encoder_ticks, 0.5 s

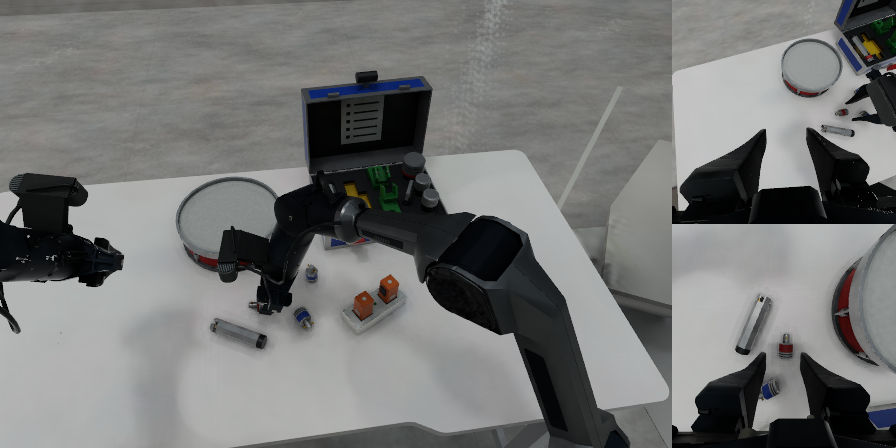R joints 44 128 -99 14 54 -48, 319 75 53, -1 32 -95, 100 -7 -3, 42. L joints 5 67 -47 -18 41 30, 300 294 205, 56 -12 -82, -21 -98 0, 50. Camera -107 13 723, 65 -8 -76, -10 -99 2
2549,3505,924,2211,2661,1496,42,2108,2815,1512,1845,2515,2384,50

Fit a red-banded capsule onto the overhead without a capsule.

2553,3498,917,2209,2654,1501,42,2108,2815,1512,1845,2515,2384,51
